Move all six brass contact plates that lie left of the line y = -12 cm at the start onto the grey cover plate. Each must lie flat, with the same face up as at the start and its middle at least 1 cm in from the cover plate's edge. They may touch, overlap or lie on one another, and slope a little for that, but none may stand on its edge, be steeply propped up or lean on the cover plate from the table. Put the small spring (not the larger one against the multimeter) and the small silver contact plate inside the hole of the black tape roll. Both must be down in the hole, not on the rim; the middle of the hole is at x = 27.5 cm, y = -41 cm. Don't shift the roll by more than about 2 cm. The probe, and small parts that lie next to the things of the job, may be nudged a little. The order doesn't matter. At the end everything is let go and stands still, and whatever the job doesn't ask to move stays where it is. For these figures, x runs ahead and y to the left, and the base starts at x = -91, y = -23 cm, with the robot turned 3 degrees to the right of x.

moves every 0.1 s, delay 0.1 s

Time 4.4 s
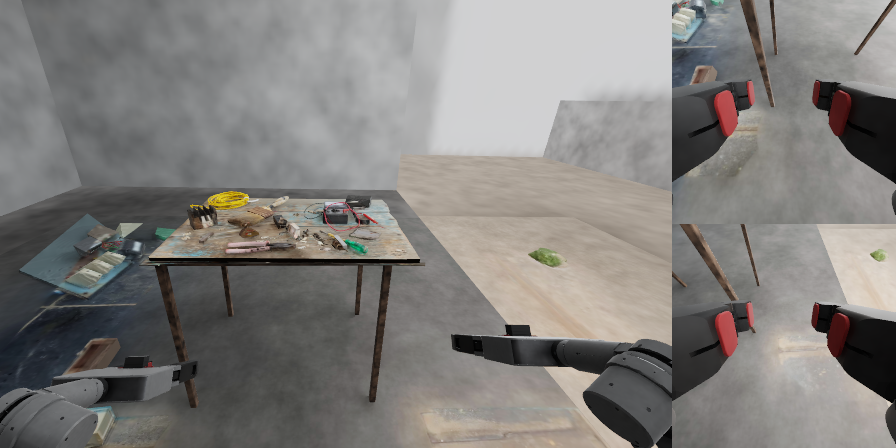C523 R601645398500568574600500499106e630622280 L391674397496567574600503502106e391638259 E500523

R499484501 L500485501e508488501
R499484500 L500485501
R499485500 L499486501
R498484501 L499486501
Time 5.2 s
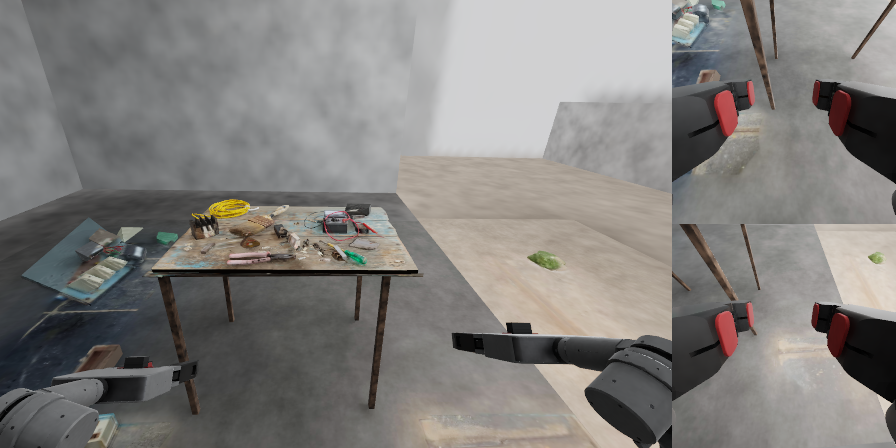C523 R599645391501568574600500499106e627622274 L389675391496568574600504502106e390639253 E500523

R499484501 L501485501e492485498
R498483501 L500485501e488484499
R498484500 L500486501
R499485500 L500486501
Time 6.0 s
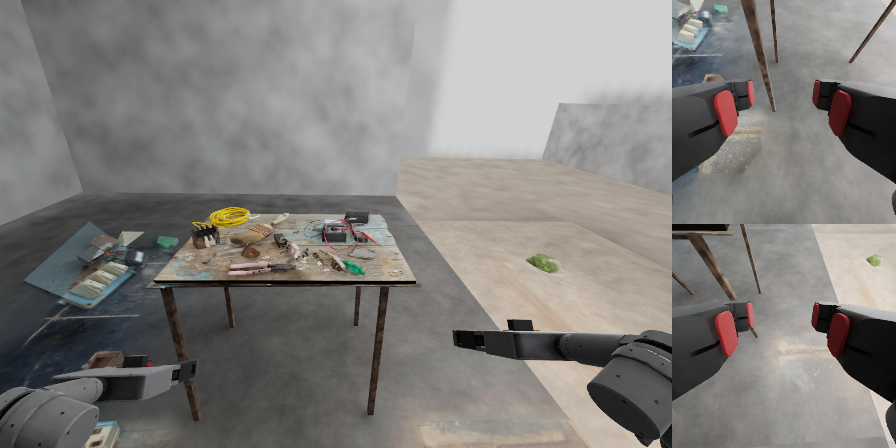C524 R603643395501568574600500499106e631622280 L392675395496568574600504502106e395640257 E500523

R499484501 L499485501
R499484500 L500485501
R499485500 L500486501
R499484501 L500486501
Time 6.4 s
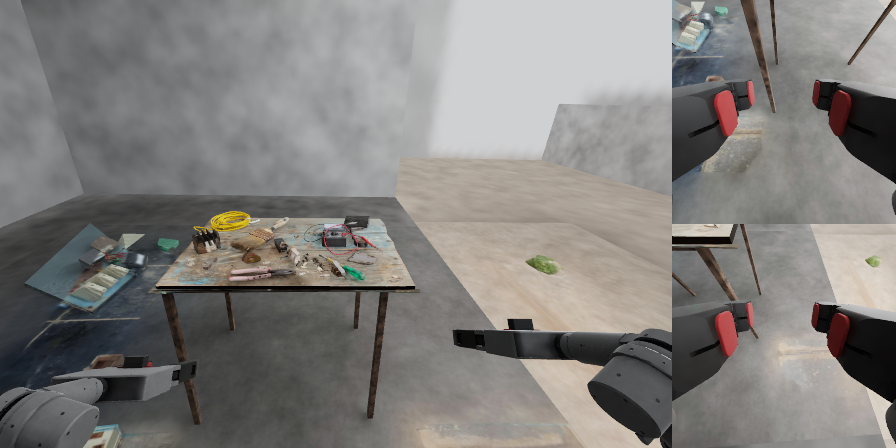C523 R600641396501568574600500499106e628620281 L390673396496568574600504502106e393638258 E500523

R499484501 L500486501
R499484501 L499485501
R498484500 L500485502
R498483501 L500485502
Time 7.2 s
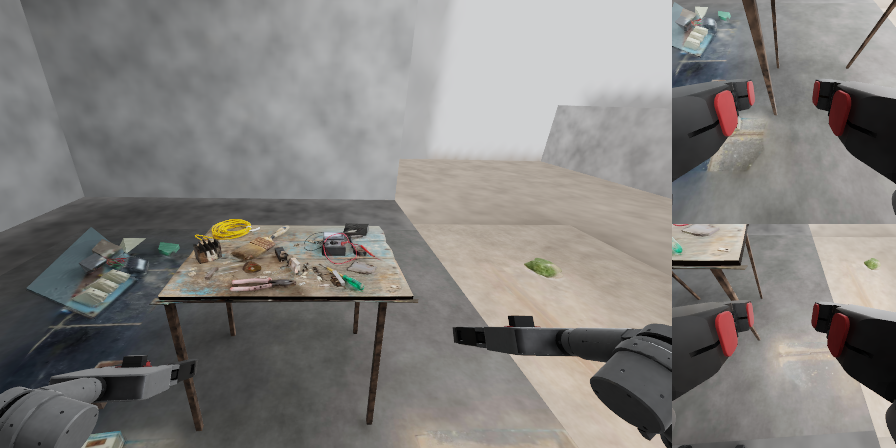C523 R602639398499568574600500501106e631618284 L391672394495567574600504503106e397637257 E500523

R499484501 L502485501e487485498
R499484501 L500484501e481484498
R499484501 L499485501
R499484501 L500485501
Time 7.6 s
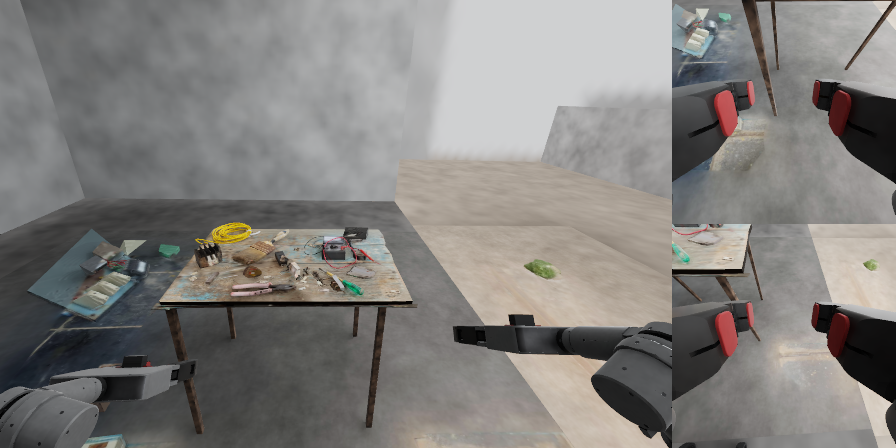C524 R601637395501568574600500498106e628617281 L390671397497568574600504501106e392636259 E500523

R499484500 L500485501
R499483500 L499485501
R498484501 L500486501
R498485501 L500486501
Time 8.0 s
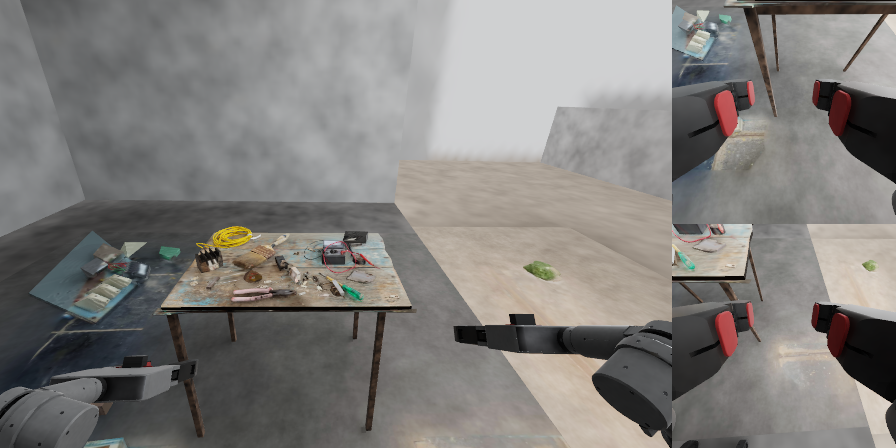C524 R603642398500568574600500500106e632622286 L392677395495568574600504503106e397642258 E500523

R499484501 L500486501
R499484501 L500485501
R499484501 L499485502
R499484500 L500485502
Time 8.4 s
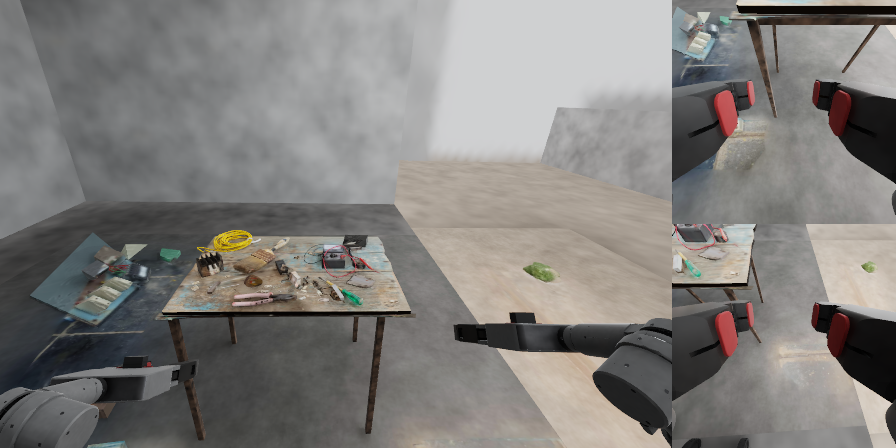C523 R605636399500568574600500500106e633617287 L395672398496568574600504502106e399637260 E500523

R498484500 L501485501e487485498
R499484501 L500485501e481484498
R499484501 L498486501
R499490501 L500491501
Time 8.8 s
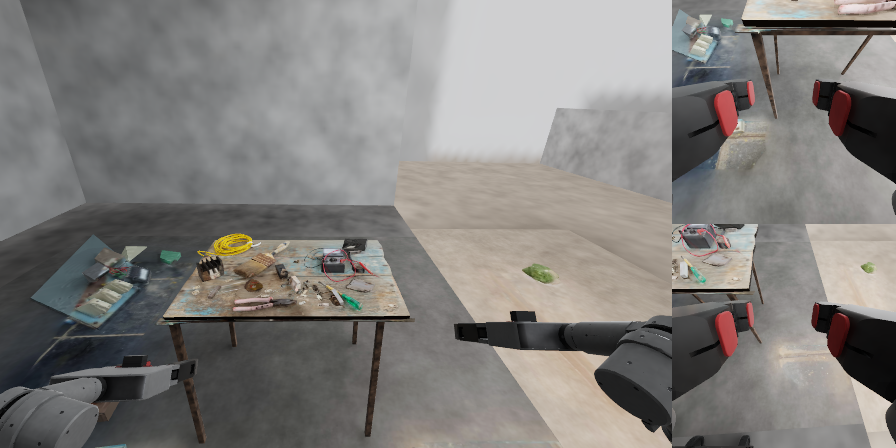C524 R601638392500568574600500500106e630620281 L390675391495567574600504503106e395640253 E500523

R499496501 L501496501e487495498
L501498501e470496496
R499499500 L499498500
R498499501 L499498501
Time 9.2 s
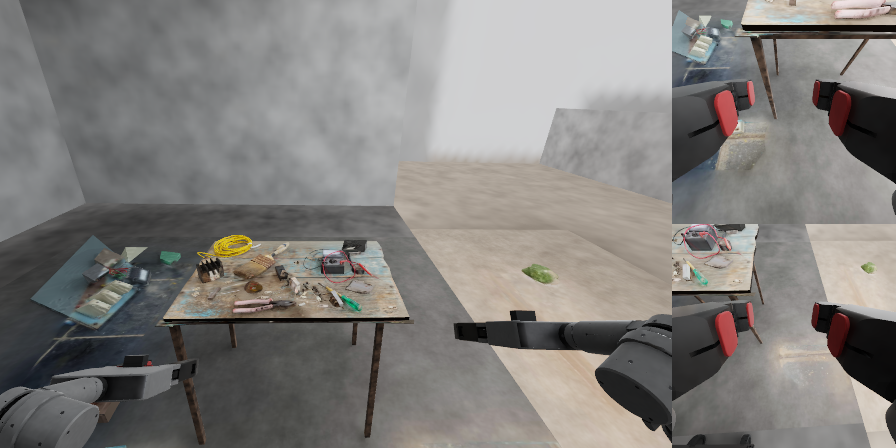C524 R601638392500568574600501500106e629620281 L391675391495567574600504503106e395640253 E500523

R498498501 L499498501
hold
hold
hold
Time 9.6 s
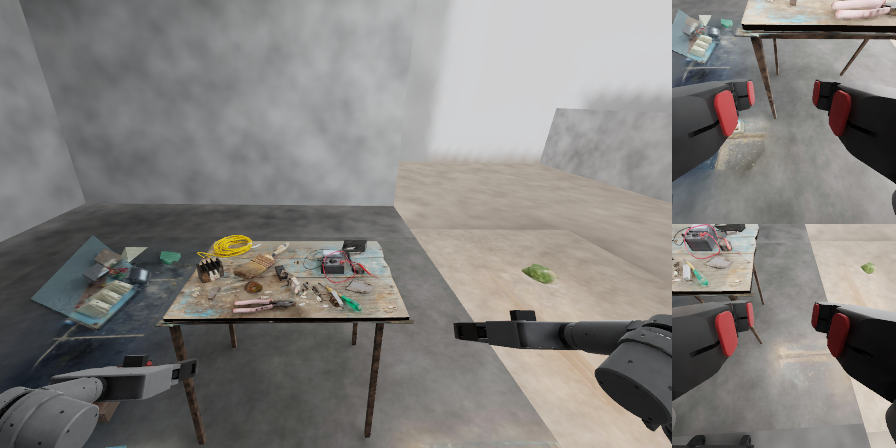C524 R601638392500568574600501500106e630619281 L390675391496567574600503503106e395640253 E500523

hold
hold
Re513493499
Re526485499
Re530481499
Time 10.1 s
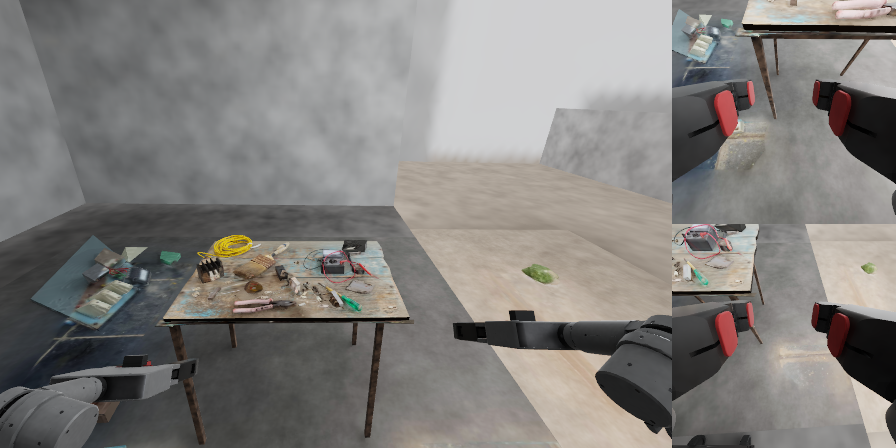C524 R601638392500567574600501500106e633618281 L390675391495567574600503503106e395640253 E500523

Re530478498
R501502499e533474498
R502503498e535469497
R502504497e535466497
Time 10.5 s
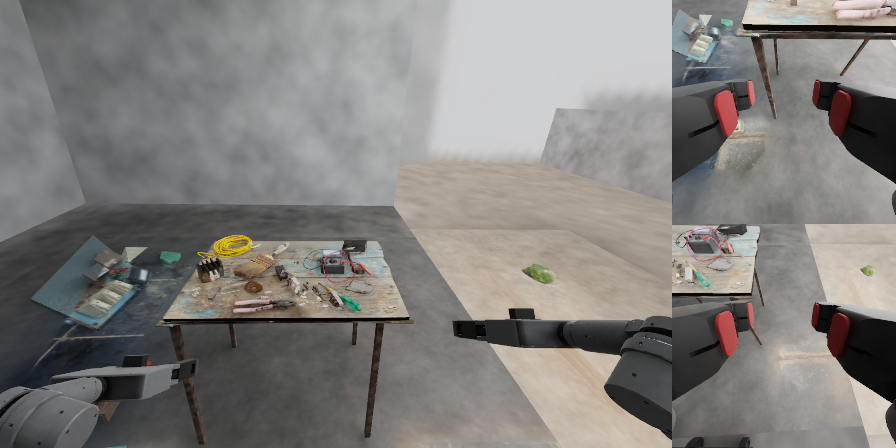C524 R600637393499567575600500501106e643609281 L390675391496567574600503503106e395640253 E500523

R503505497e534464497
R504507496e532462496
R504506496e530459496
R504506496e528457496
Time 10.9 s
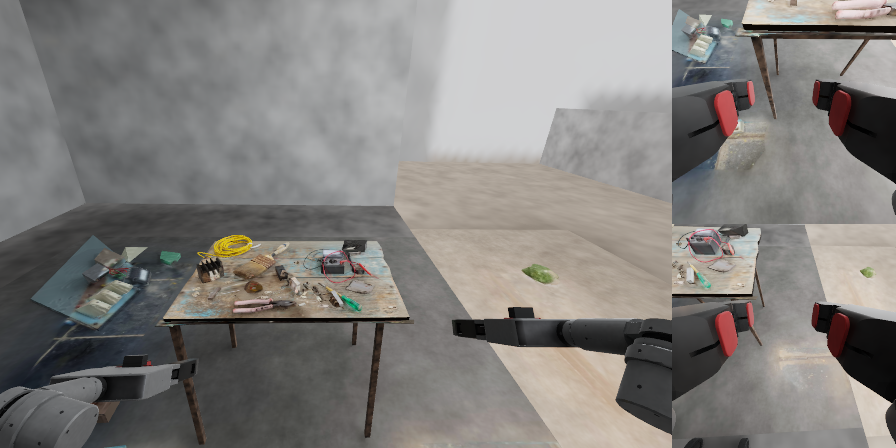C524 R600636393499566575600500501106e653598282 L390675391496567574600503503106e395640253 E500523

R505507496e525456496
R506506497e523455496
R506507496e520454496
R506506496e516455494
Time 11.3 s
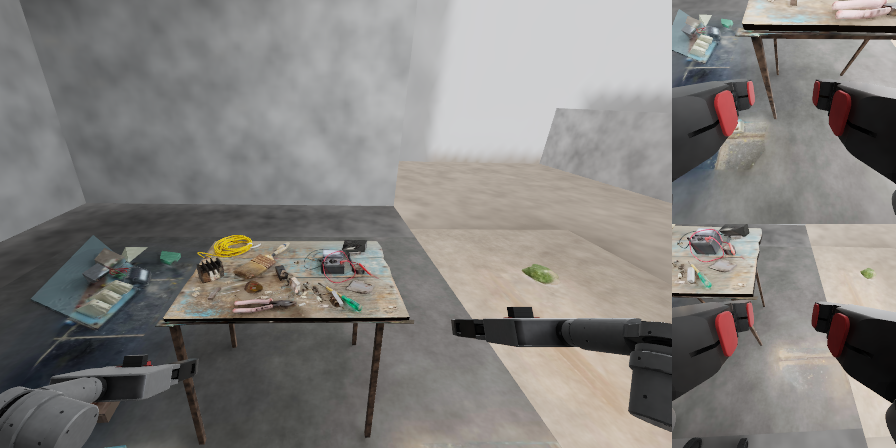C524 R599636394499566575600499502106e659587281 L390675391496567574600503503106e395640253 E500523

R507506497e512458492
R505507496e510459493
R504505497e508461494
R503507497e506464495 L500502500
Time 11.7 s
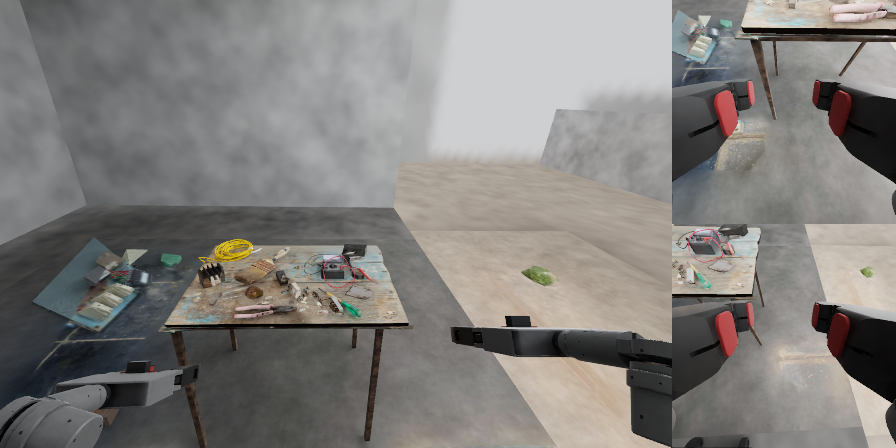C523 R600636397500567575600500500106e661574283 L392673396497567574600503502106e394634255 E500523

R502509497e504468496 L500506499
R500510497e503471498 L500508499
R500512497e501473499 L501510499
R500511498e501474500 L501510499
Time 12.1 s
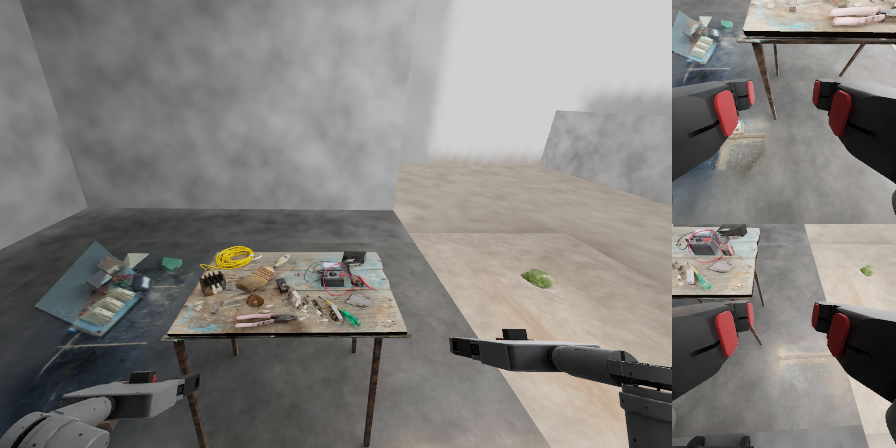C524 R605649396500567574600500500106e668576282 L396686395496567574600503503106e400639249 E500523

R499512497e500475501 L500510499
R500512497e499476502 L500510499
R499511498e498477503 L501510499
R499512498e497477504 L501511498
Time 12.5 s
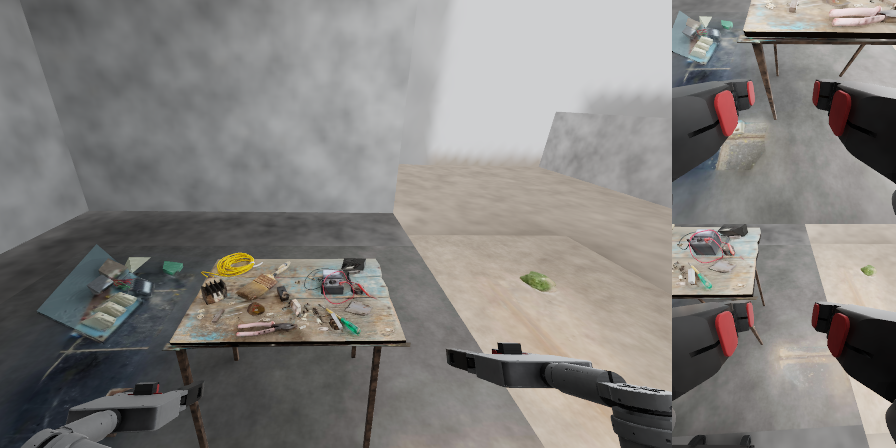C523 R600659397499567574600500501106e663575284 L391696394495567574600503504106e397638245 E500523

R499512498e496478504 L500511498
R499511498 L500510499
R500511498 L501510499
R500513498 L501513499
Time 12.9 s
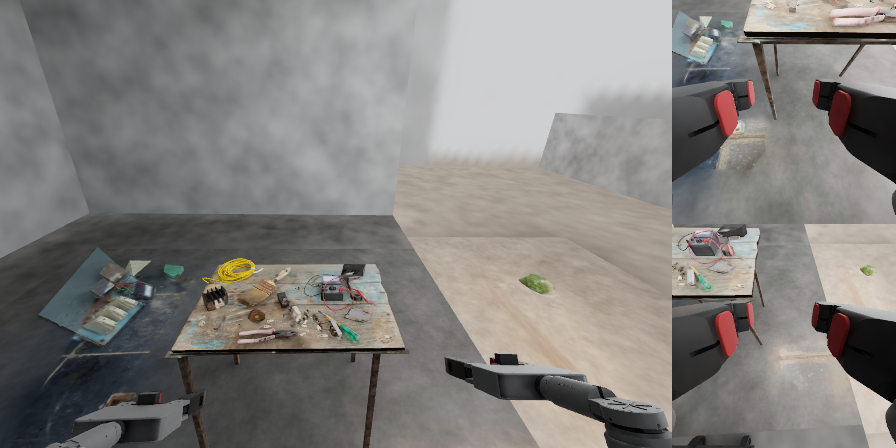C523 R598671394500567574600500500106e659581281 L389708393496567574600503502106e393644243 E500523

R500511499 L500511499
R500507499 L500507499
R500504499 L500504500
R500503500
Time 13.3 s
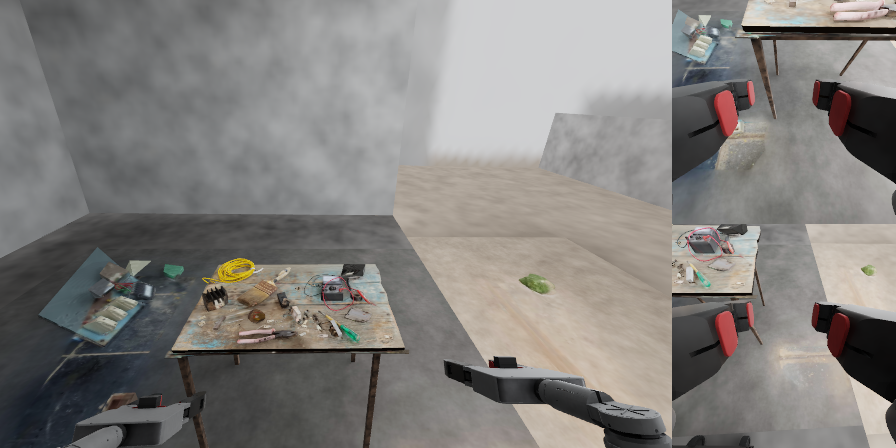C523 R598673394500567574600500500106e659582281 L389711393496567574600503502106e393644242 E500523

hold
hold
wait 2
R500499501500501501500e500500500
R501496503501504503500e499502501
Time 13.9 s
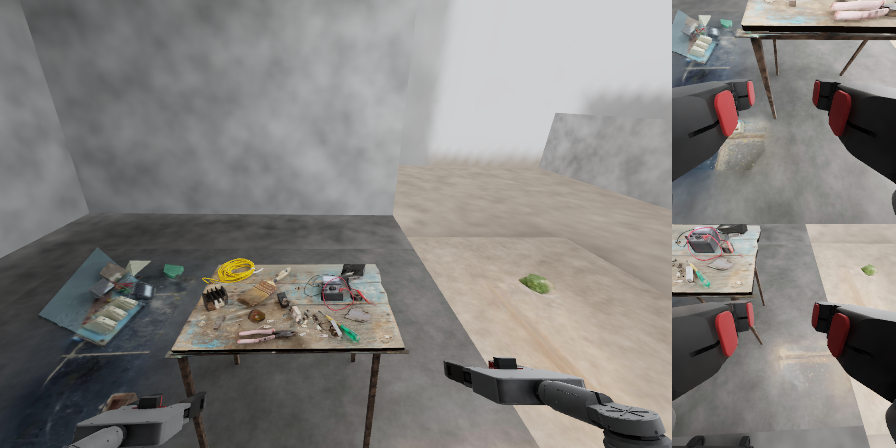C523 R598674394500567574600500500106e659582281 L389711393496567574600503502106e393644242 E500523

R503493505502507505500e498504501
R505489507502510508500e497506501
R506486509503514512500e497508501
R508486510503517514500e495511501
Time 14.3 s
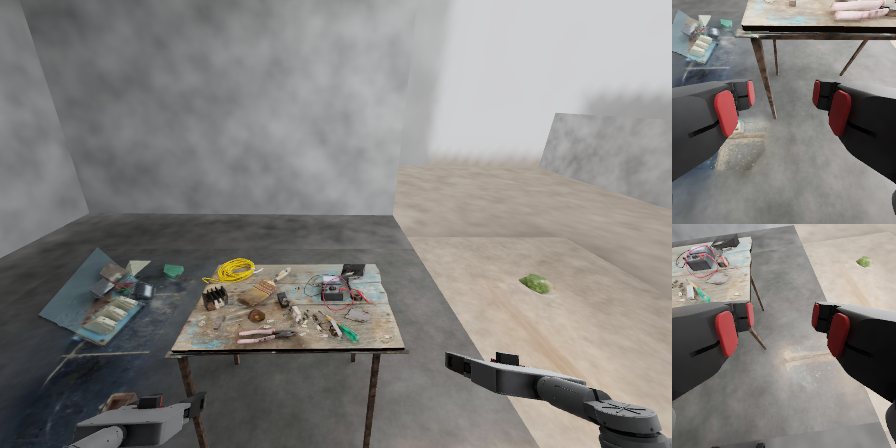C523 R600669397503564576598514485106e658585281 L389711393496567574600503502106e393644242 E500523

R511485509503520516500e494513501
R514485507504522519500e495514500
R517487504504524521500e495515498
R521489502504526522500e494516499
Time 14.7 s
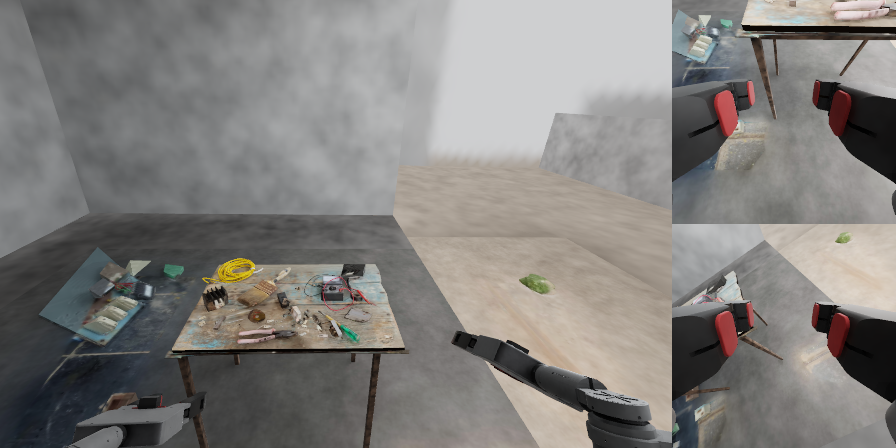C523 R606663400511562578580540456106e655590281 L389711393496567574600503502106e393644242 E500523

R523492498504527523500e493518498
R526496494503528524500e493519496
R529501489503530524500e492520496
R530506485502530524500e492520495
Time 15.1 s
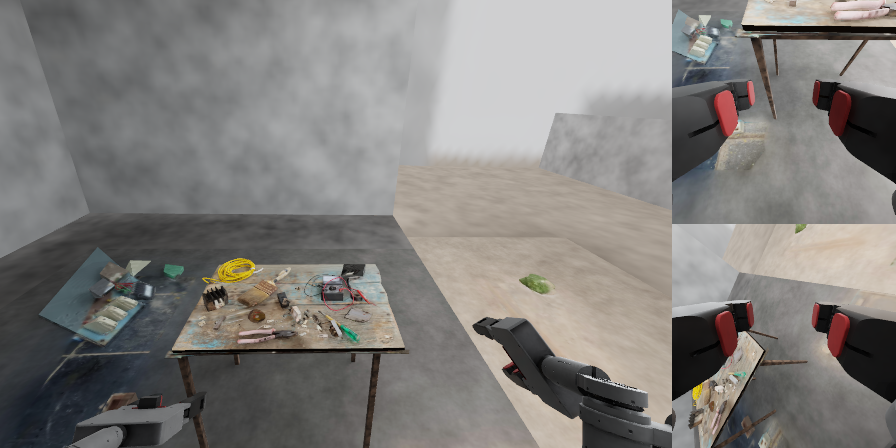C523 R618660398522563574536566434106e653598280 L389711393496567574600503502106e393644242 E500523

R530510481502530523500e493520493
R530514476502530522500e492519493
R529518473501529521500e493518491
R527520470500528519500e493517492
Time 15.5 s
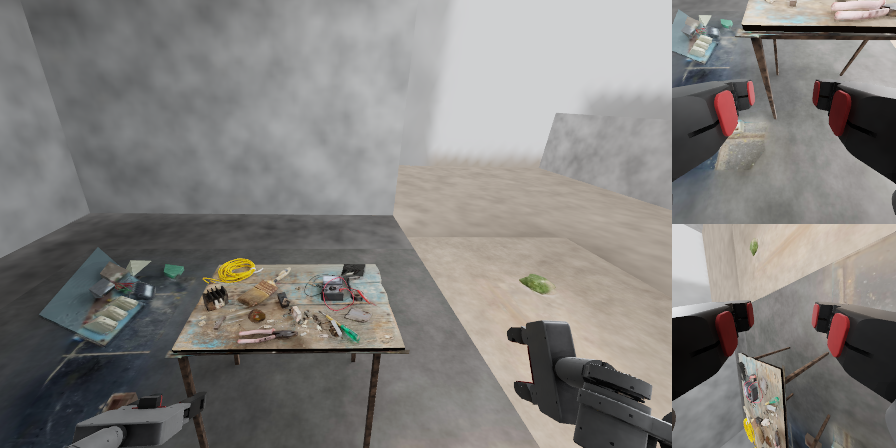C523 R630664390529569566488571431106e650605277 L389711393496567574600503502106e393644242 E500523

R523520469500526517500e493516492
R520520471500524515500e494514492
R517519473499520512500e494512493
R512515477499516509500e495510494
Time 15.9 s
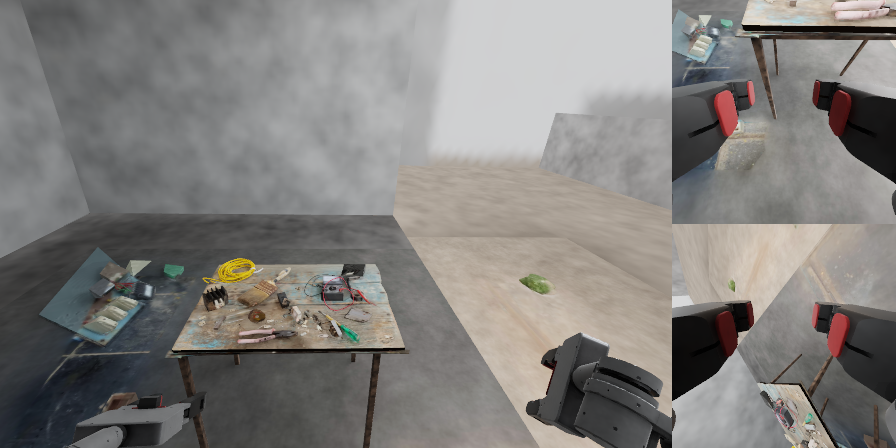C523 R641674377535578553444562445106e647612273 L389711393496567574600503502106e393644242 E500523

R508512482499512507500e497507495
R504507489500507504500e499504497
R502502496e500501498
R500501499
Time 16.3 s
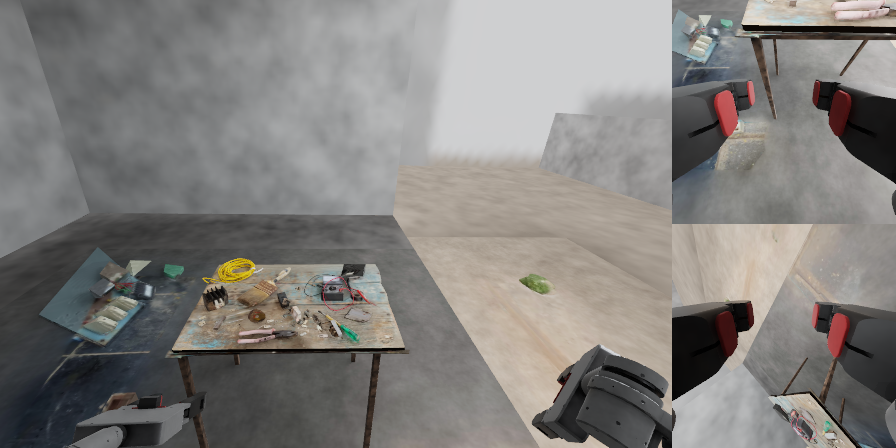C523 R644677371536580548434558452106e646614272 L389711393496567574600503502106e393644242 E500523

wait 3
B503503505
B507507511
B510510515
B513513517
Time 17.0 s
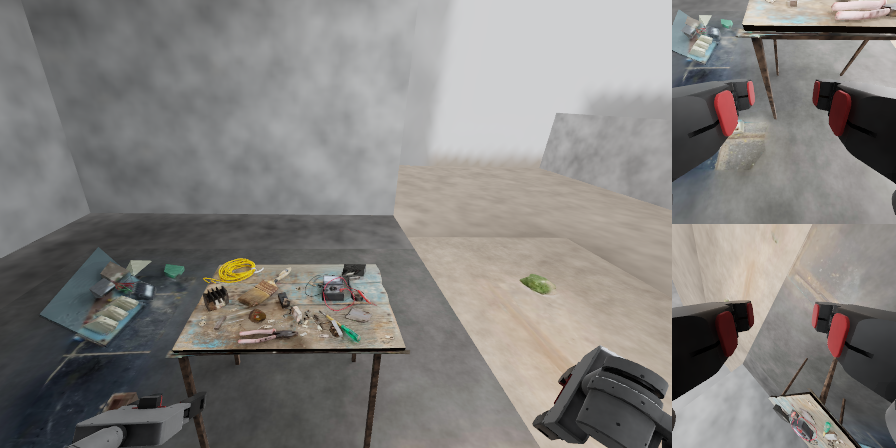C523 R642677372536580548434558452106e645615274 L387711393496567574600503503106e392644242 E500523

B515514519
B515514520
B515514520
B515514521
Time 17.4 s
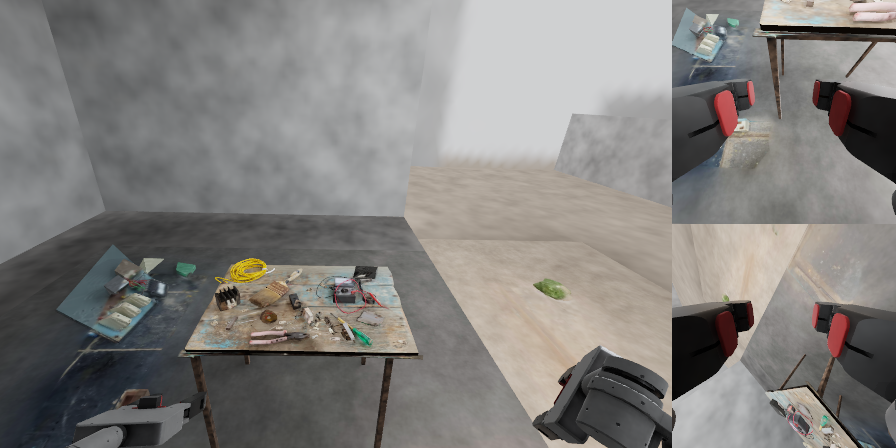C523 R648675374536580548434558452106e651612275 L393708395496567574600503503106e398641244 E500523

B515514521
B515514521
B515514521
B515514520
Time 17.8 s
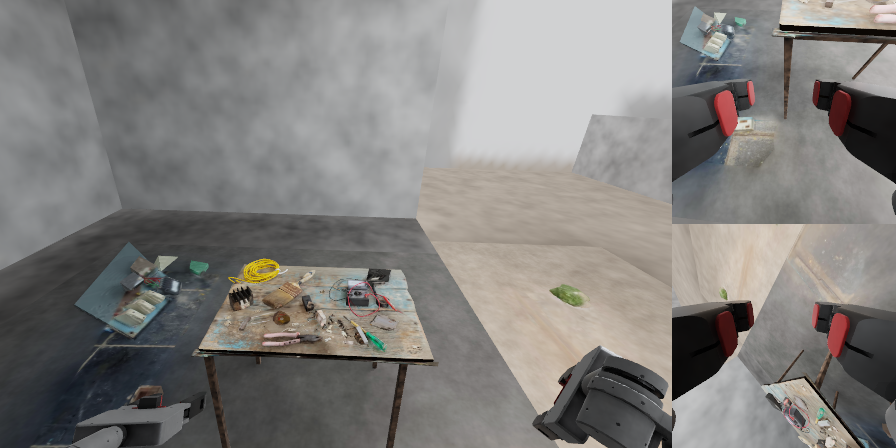C524 R643675377535580548434558451106e647613278 L388709395495567574600503504106e395642245 E500523

B515514520
B515514520
B515514520
B515514520
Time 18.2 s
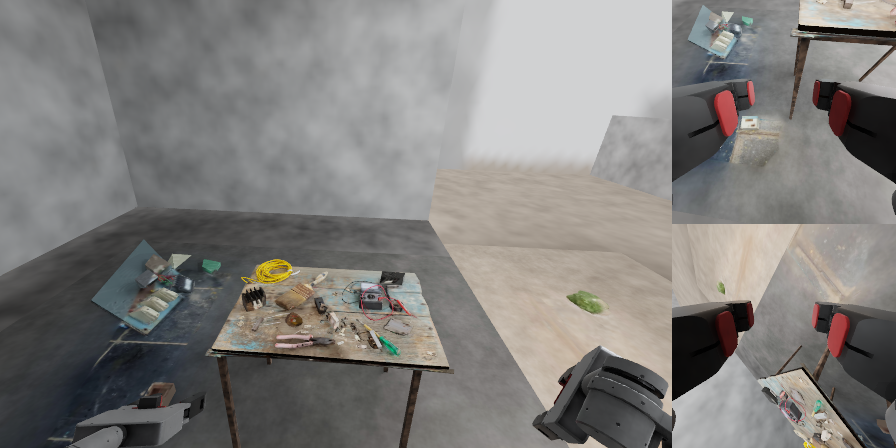C523 R645673378535580548434558451106e649610279 L390706397495567574600503503106e396639246 E500523

B515514521
B515514521
B515514521
B515514521
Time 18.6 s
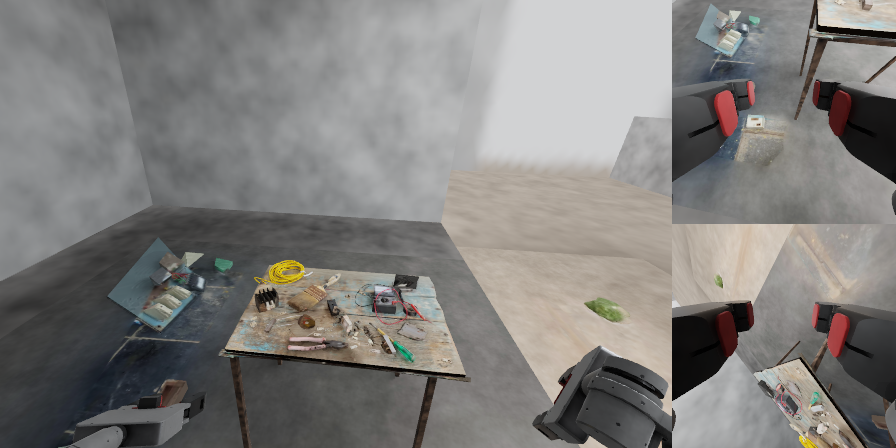C523 R642675377535580548434558452106e646612277 L387708396495567574600503503106e393641245 E500523

B515514521
B515514520
B515514520
B515513520
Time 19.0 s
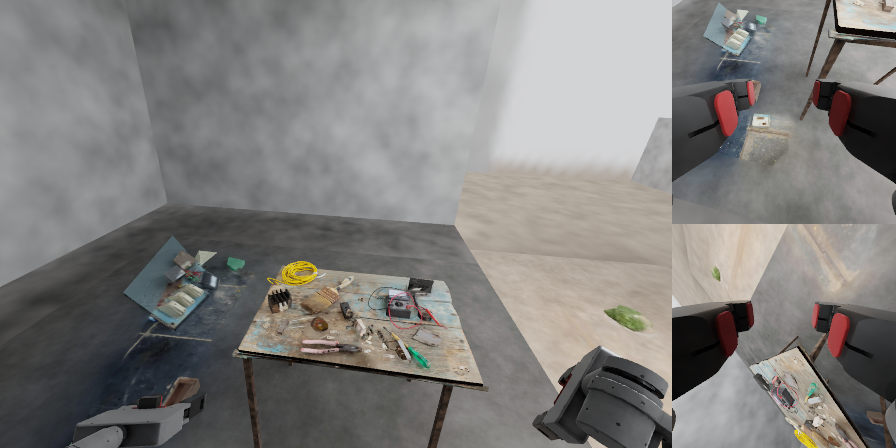C524 R646677375535580548434558451106e650614276 L391710394495567574600503504106e397643243 E500523

B515513520
B515513521
B515514520
B515514521
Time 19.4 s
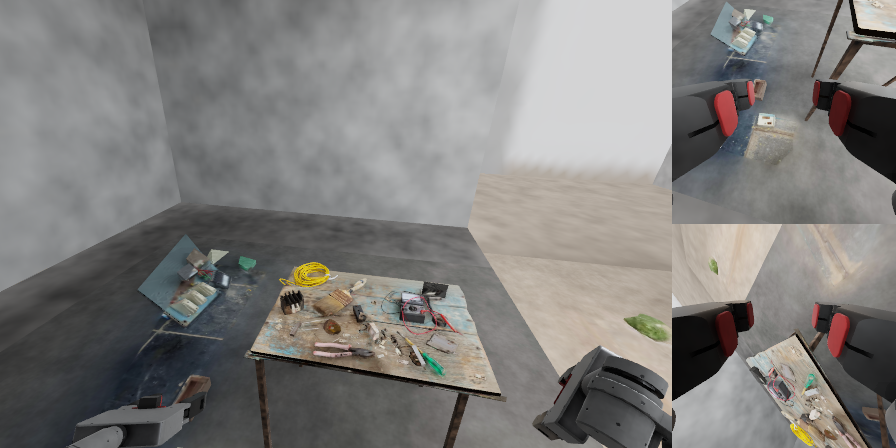C523 R646674375535580548434558452106e649611276 L390708394495567574600503503106e396640243 E500523

B515514521
B515514521
B515514521
B515514520
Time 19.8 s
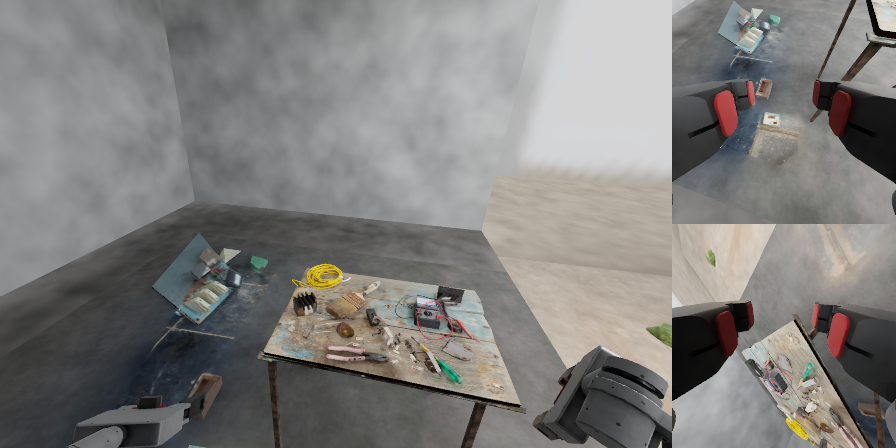C523 R643672377535580548434558452106e646609278 L388705397496567574600503503106e393638246 E500523

B516514520
B516513520
B516513520
B515513521
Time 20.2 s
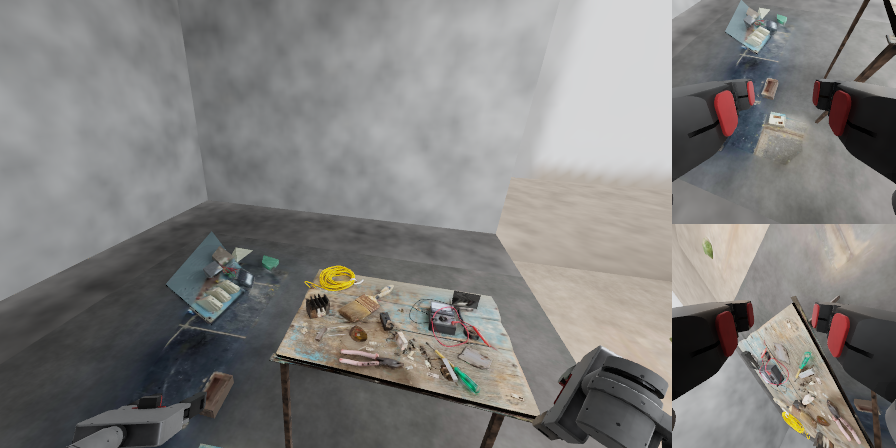C523 R646673378535580548434558451106e649611278 L390707396495567574600503504106e397640245 E500523

B515514521
B515514521
B515514521
B515514520
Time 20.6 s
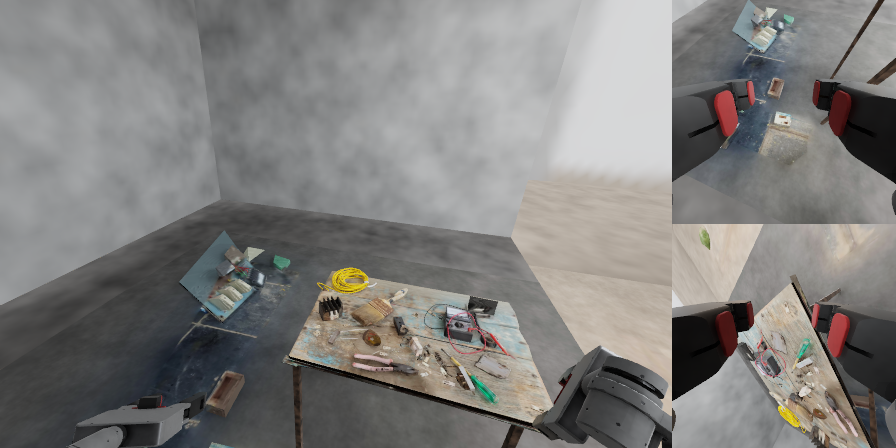C523 R646671375535580548434558452106e649608276 L391704396496567574600503503106e397637245 E500523

B515513520
B515513520
B515513520
B515513521
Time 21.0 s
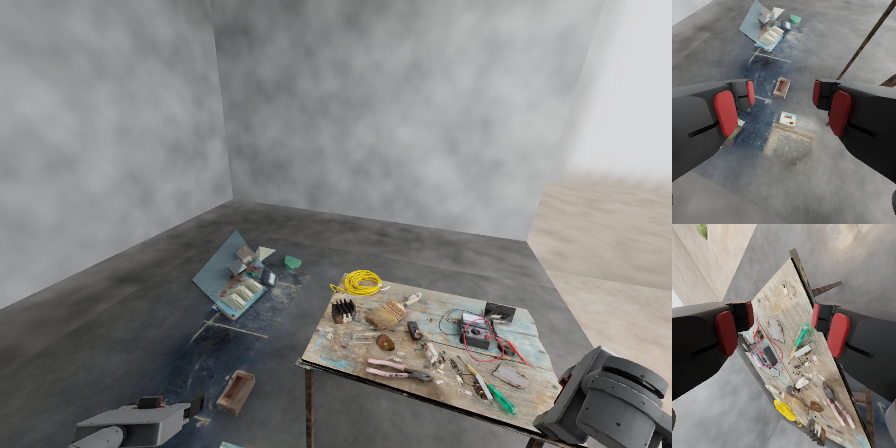C523 R643674374535580548434558451106e646611275 L387707393495567574600503504106e394640242 E500523

B515514521
B515514521
B515514521
B515513521
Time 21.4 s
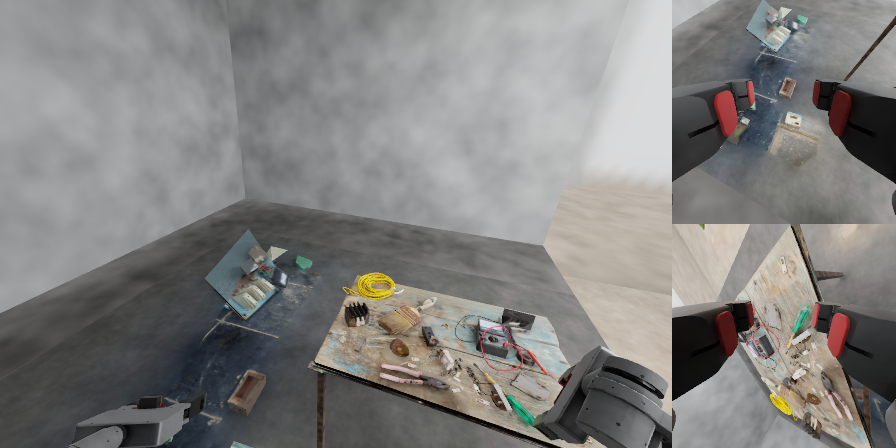C523 R645669375535580548434558452106e648606275 L390703395496567574600503503106e396636244 E500523

B515513520
B515513520
B516513520
B516513520
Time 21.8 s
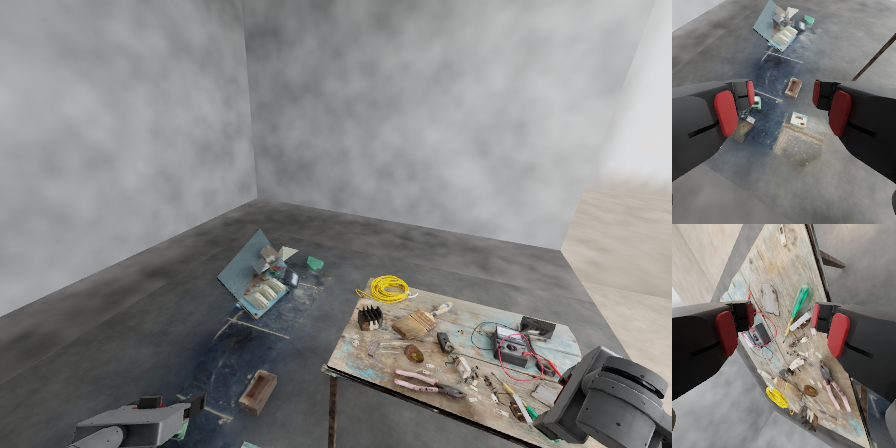C523 R645672379535580548435558451106e649609279 L390705396495567574600503504106e397638245 E500523

B516513521
B515513521
B515514521
B515514521
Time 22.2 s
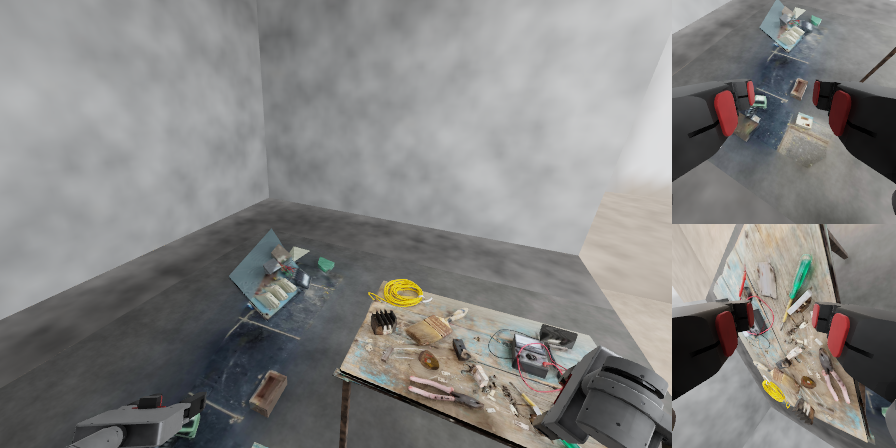C524 R646676379535580548434558452106e649613280 L390710399496567574600503503106e396643248 E500523

B515514520
B515513520
B515513520
B515513520
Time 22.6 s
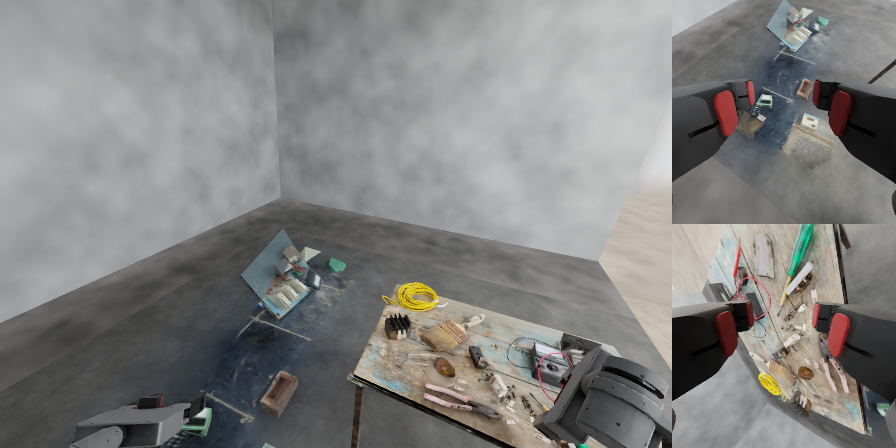C523 R643678379535580548434558452106e646616280 L387712399495567574600503503106e394645248 E500523

B515513521
B515513521
B515513521
B515513521
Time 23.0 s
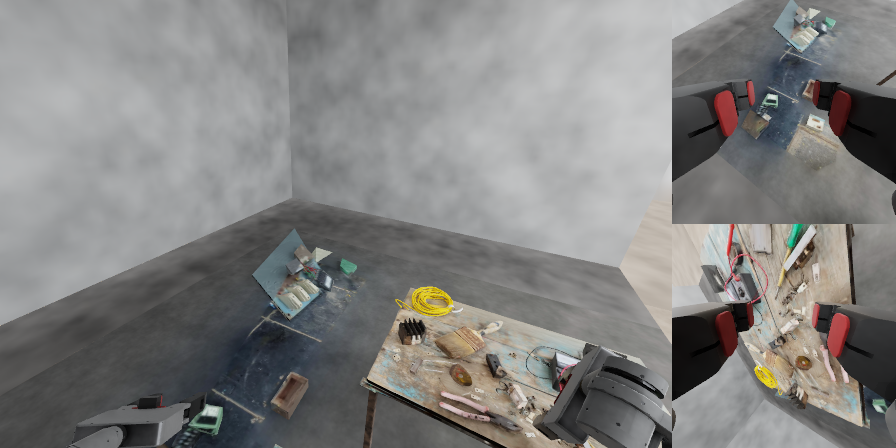C523 R645674379535580548435558451106e650611279 L390707396495567574600503504106e398640245 E500523

B516513520
B516513520
B516513520
B515513520
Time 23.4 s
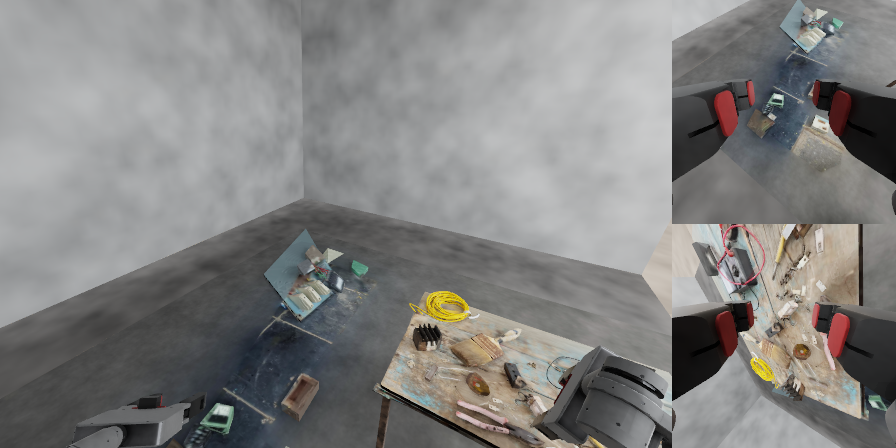C524 R643675376536580548434558452106e646612276 L388709397496567574600503503106e393642246 E500523

B515513521
B515513521
B515513521
B515513521
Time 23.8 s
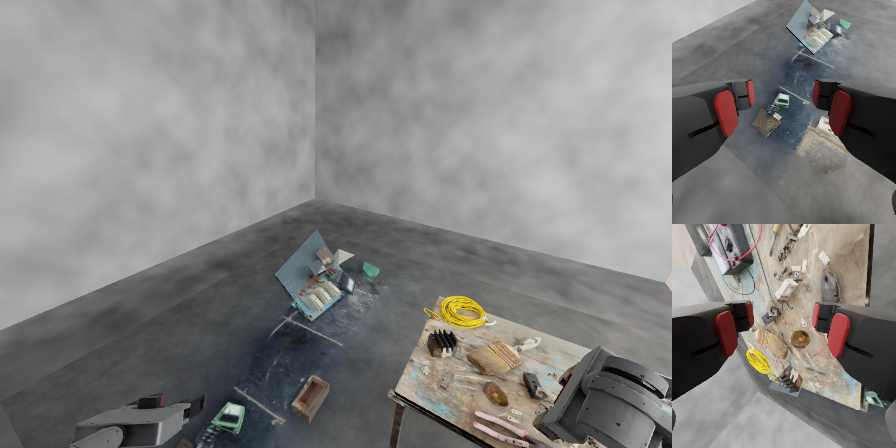C523 R645671379535580548434558451106e649608280 L390705398495567574600503504106e396638247 E500523

B515513520
B515513520
B515513520
B515513520
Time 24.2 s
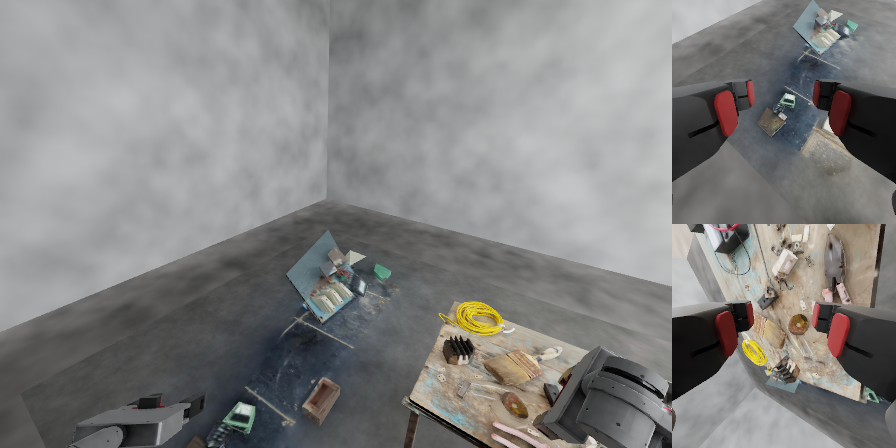C524 R644678370535580548434558451106e647615271 L388712389495567574600503503106e395644238 E500523

B515513521
B515513521
B515513521
B515513521
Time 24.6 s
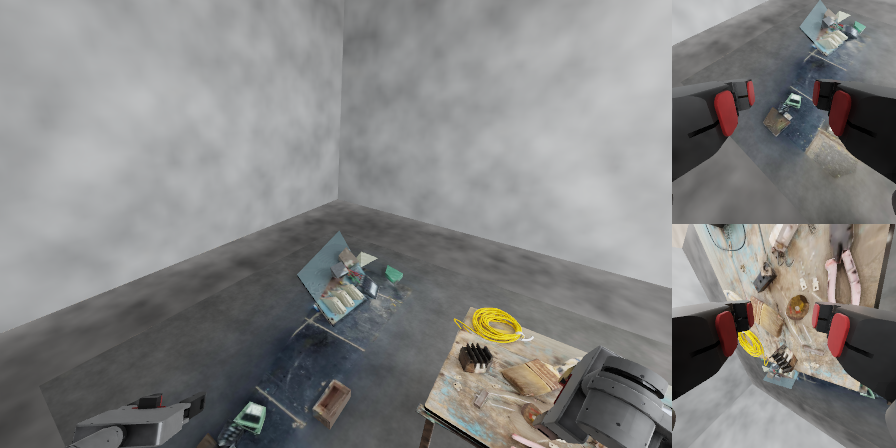C523 R641674372535580548434558452106e645611273 L386708392496567574600503503106e392640241 E500523

B516513521
B516513520
B516513520
B515513520
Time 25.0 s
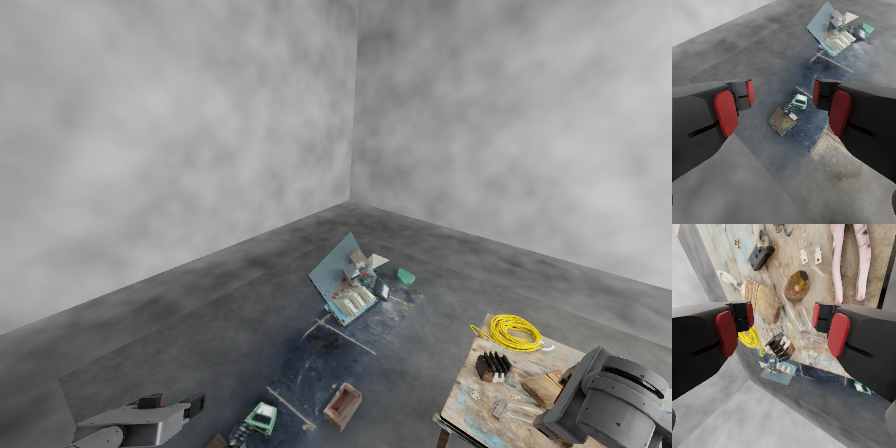C523 R641673377535580548434558451106e645610277 L385707395495567574600503504106e392640244 E500523

B515513520
B511509515
B508505510
B505502506
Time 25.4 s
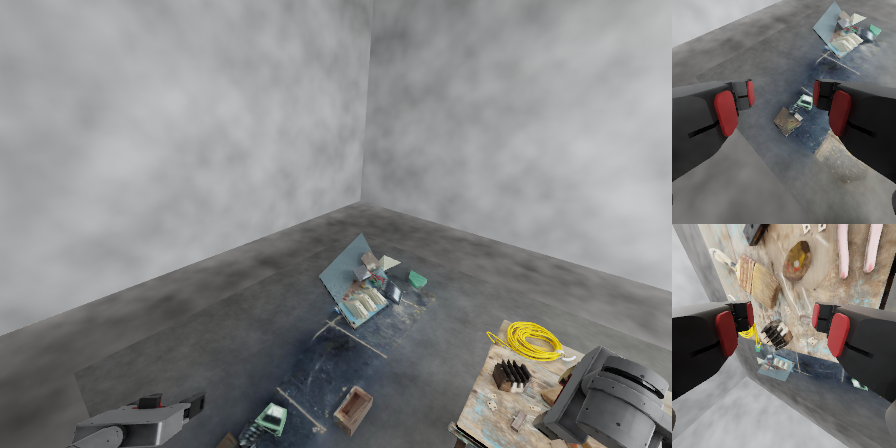C523 R648674381535580548435558451106e653611282 L392708397494567574600503505106e401641246 E500523

hold
hold
hold
hold
